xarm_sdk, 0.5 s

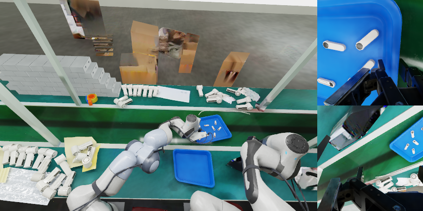R 300 -582 399, 39 -27 -88, 58 82 1, 88. L 587 -346 23, 17 -30 -94, -22 92 -33, 28. Camera -69 10 1149, 66 -2 -75, 1 -100 3
right.set_servo_cartesian([300.2, -581.9, 399.2, 179.6, 28.5, 144.5])
right.set_gripper_position(850)
left.set_servo_cartesian([586.7, -346.2, 22.6, -160.5, 5.2, -164.5])
left.set_gripper_position(270)

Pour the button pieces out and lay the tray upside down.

right.set_servo_cartesian([300.0, -581.8, 400.3, 179.6, 28.7, 144.5])
left.set_servo_cartesian([586.0, -345.8, 22.7, -160.1, 4.7, -164.7])
left.set_gripper_position(0)
